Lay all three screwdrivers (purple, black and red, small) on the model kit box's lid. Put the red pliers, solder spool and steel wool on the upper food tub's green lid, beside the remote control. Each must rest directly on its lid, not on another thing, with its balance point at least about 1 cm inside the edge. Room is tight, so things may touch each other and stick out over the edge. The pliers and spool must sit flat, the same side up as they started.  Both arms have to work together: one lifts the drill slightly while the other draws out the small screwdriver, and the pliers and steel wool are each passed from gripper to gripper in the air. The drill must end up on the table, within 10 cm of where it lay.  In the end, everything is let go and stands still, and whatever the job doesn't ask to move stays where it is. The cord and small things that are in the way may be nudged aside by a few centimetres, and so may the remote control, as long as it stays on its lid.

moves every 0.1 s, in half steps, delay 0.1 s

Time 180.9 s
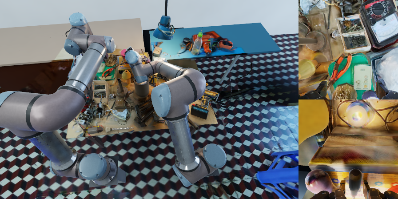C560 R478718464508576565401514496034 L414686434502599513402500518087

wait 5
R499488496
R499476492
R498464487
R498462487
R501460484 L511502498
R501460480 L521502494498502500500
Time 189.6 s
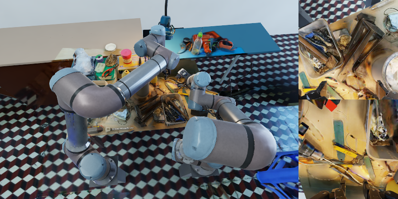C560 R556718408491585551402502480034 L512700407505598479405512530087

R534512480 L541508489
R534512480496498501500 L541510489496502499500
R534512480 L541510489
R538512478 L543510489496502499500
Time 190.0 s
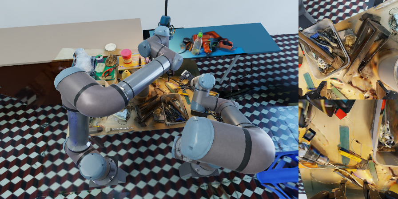C560 R561719406490586551402502478034 L518701406506597477406513531087

R541512477498498502500 L545512488494502499500
R541514475 L547512488494502501500
R541514475498496502500 L549512488494502501500
R541514475 L549512486
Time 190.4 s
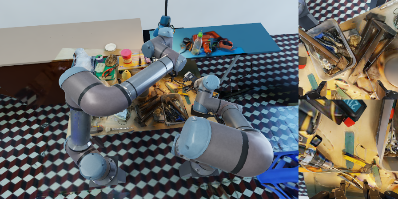C560 R566721403489586550403501478034 L523702404506597475406514531087

R543514475 L549512486494502499500
R534512480 L541510489
R534512478498498502500 L539510489
R534512478 L541512489496502499500
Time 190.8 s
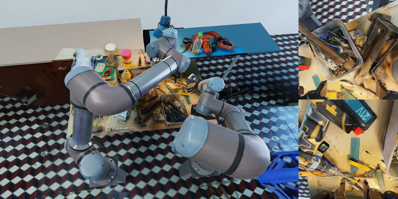C560 R570722401488586549403500477034 L528703403506596473406514532087

R537512476496498501500 L543512489
R541512477 L545514488496502501500
R541514477 L547514488494502501500
R543514475496498501500 L547514488494502501500
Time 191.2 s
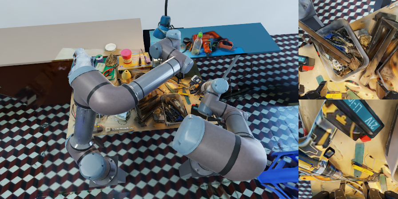C560 R574723398488587548403500476034 L532704402506596472406515532087

R541514475 L547514486494502499500
R541514475 L547514486
R534512480498498502500 L541512489
R534512480 L541512489496502499500
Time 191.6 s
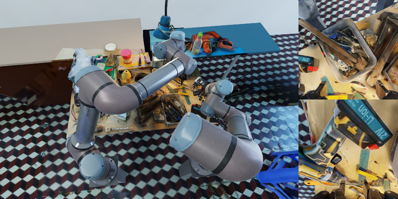C560 R580724395487588547403499475034 L539706400505595469407516533087

R534512480498496502500 L541512489
R536512478 L543514489496502499500
R539514476 L545516488494502501500
R541514475498498502500 L545516488494502501500
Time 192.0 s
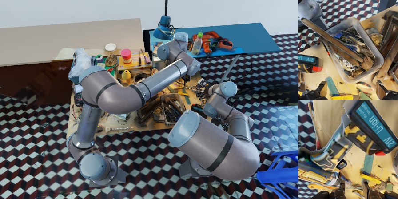C560 R584726393486588546403498474034 L543707399506595468407517533087

R541514475 L547516486494502501500
R543514475498498502500 L547516486
R543514475 L547516486494502499500
R534512480498498502500 L539514489
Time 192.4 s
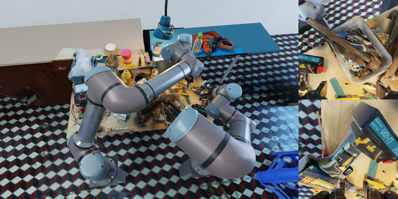C560 R589727390485588545404497474034 L549709397505594466407517533087

R534512480 L539514489
R534514480498496502500 L539514489496502499500
R536514480 L543516489
R538516478496496501500 L545516488496502499500
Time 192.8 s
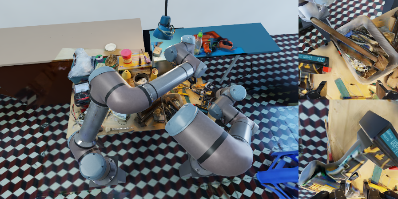C560 R594728388484588544404497473034 L553710396505593464408518534087

R540516479 L547518488494502501500
R542516479 L547518486494502501500
R544514479498498502500 L547518486494502501500
R544514479 L547518486
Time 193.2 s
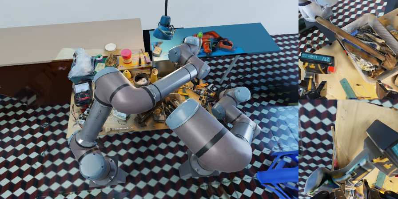C560 R599730385483589543404496471034 L559712394505592462408519534087

R536512482 L539514489
R535514484498498502500 L539514489496502499500
R535516484 L539514489
R537516484 L541516489496502499500
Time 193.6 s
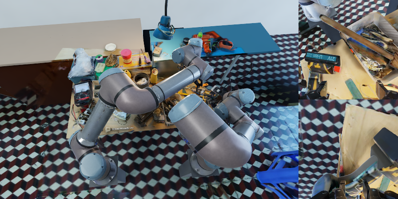C560 R603731383483589542404495471034 L563713393505592461408519534087

R540518483498498502500 L543518487494502499500
R542518483 L545518488494502499500
R542520483498496502500 L545518486494502499500
R544520483 L547518486
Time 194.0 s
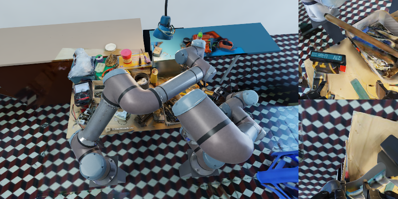C560 R608734381482589541405494470034 L569715391505591459409521535087

R542518483 L545516488496502501500
R531514487 L545518488496502501500
R520510491 L545518488494502501500
R511506494 L545518486
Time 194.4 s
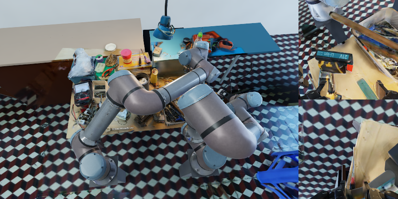C560 R612736379481589540405494469034 L574717390505590457409521535087

R507504497 L545518486
R504502499 L545518486496502499500
L543516487496502499500
L541516489
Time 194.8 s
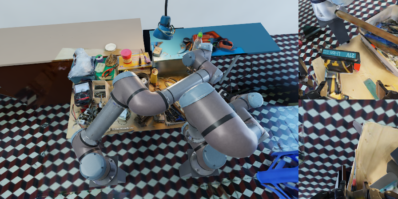C560 R613736379481589540405494469034 L579719388504589455409522536087

L537514488496502499500
L532514489
L530512491496502499500
L524510492
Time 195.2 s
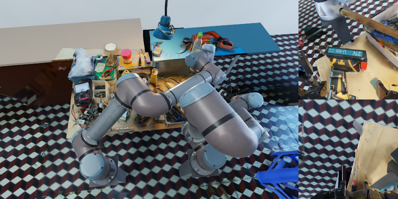C560 R613736379481589540405493469034 L584720387504589454410523536087

L521510494
L519510493
L519510493498500502500
L517510495
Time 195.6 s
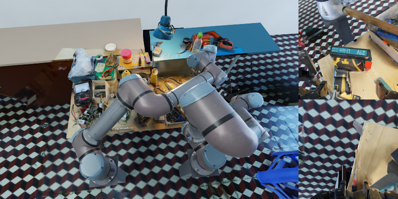C560 R613736379481589540405494469034 L586721386504588453410524536087

L517508495496500501500
L515508495
L515508495
L513508496
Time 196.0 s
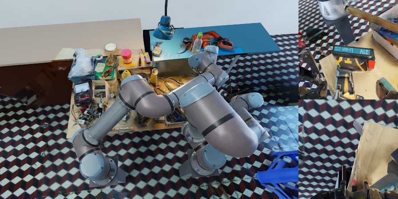C560 R614736379481589540405494469034 L588722386504588452410524536087

L513506496
L511506496
L511506496
L509506497
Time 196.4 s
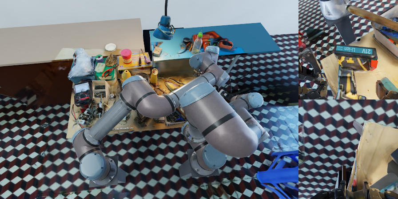C560 R614736379481589540405494469034 L590722385504588452410524536087

L509506497
L509506497
L509506497498502500500
L509506497
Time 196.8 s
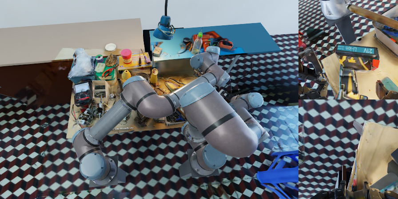C560 R614736379481589540405494469034 L591723385504588452410524536087

L509506497
L509506497
L509506497
L507506497
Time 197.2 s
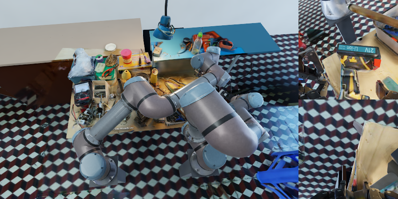C560 R614736379481589540405494469034 L592723385504587451410524536087

L505504497
L505504497
L502504498
L502504498
L502504498
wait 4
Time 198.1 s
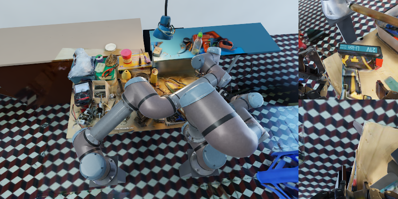C560 R614736379481589540405494469034 L593724384504587451410524536087

hold
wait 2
R498508498498500502483 L500510500
R496516497498500502483 L505522497
R497524495498500500483 L507534495
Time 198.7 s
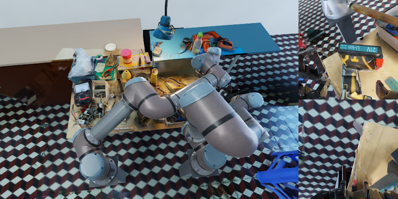C560 R613736378481589540405493469034 L593724384504587451410524536087

R495530495 L507542493
R495532495 L509546494
R495532495 L509546494
R495530495 L509544494
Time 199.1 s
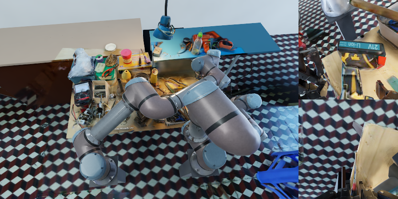C560 R613740378481590540405493469017 L594728384504587451410524536087

R497528495 L507542493
R497526495 L507538495
R498520498 L505532495
R498518498 L505528497
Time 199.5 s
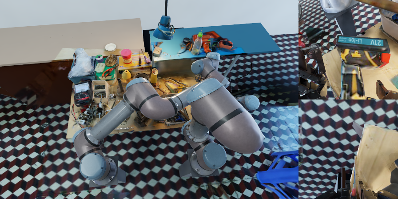C560 R612743378481590540405493469017 L595733383504587451410524536087

R498518498 L505526497
R498516498 L505524497
R498516498 L505524497
R498514500 L505522497
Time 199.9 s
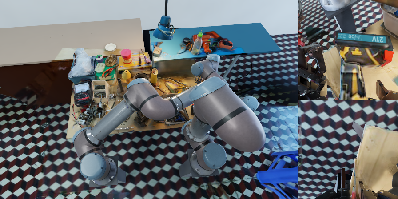C560 R612745377481590540405493469017 L595736383504587451410524536087

R498514500 L505520497
R498512500 L504518499
R498512500 L502518498
R498510500 L502516498
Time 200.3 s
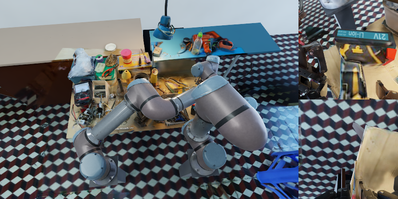C560 R612747377481590540405493469017 L596738382504587451410524536087

R498510498 L502514498
R500508498 L502512498
R500508498 L502512498
R500506500 L502512498
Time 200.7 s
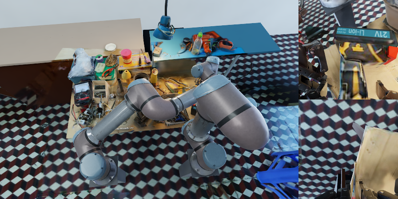C560 R611748377481590540405493469017 L596740382504587451410524536087

R500506500 L500510498
R500506500 L500510498
R500506500 L500510498
R500506500 L500510498
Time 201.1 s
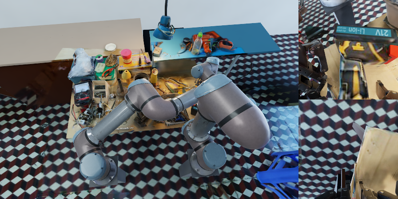C560 R611748377481590540405493469017 L597741382504587451410524536087

R500506500 L502510498
R498506498 L502510498
R498506498 L502510498
R498506498 L502510500
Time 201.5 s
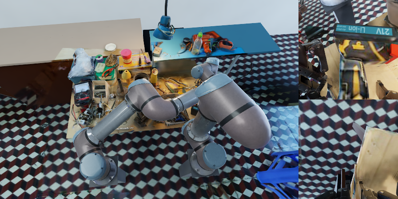C560 R611749377481590540405493469017 L597742382504587451410524536087

R500506500 L500508500
R500504500 L500506500
hold
hold
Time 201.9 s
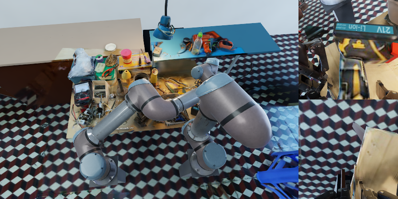C560 R611750377481590540405493469017 L597743382504587451410524536087

hold
hold
R500500500500500500483 L500502500500500500460
R500500500500500500483 L500500500500500500460
R500500500500500500483 L500500500500500500460
